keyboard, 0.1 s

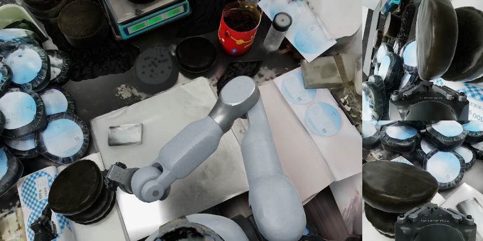R -272 1086 181, -62 74 25, 36 -1 93, 0. L -444 1083 70, -21 59 78, 38 79 -49, 0. Camera 1277, 0 95 32, 100 0 0

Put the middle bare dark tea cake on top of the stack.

R> d2 f4 s2 L> d2 f4 s2
